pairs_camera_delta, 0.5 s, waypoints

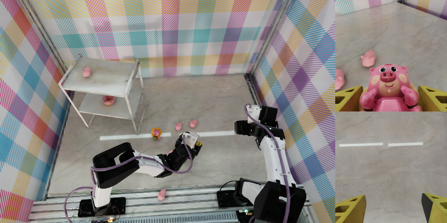R 363 66 940, -4 -8 100, 100 -5 4, 60. L 121 137 962, 51 -46 73, 84 46 -30, 54. Camera 977, 0 -56 -83

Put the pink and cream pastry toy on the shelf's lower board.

R: grip=+1 | L: position x=-214 y=-50 z=-55 rotation rx=-0.4 ry=-5.2 rz=-7.0 grip=-11
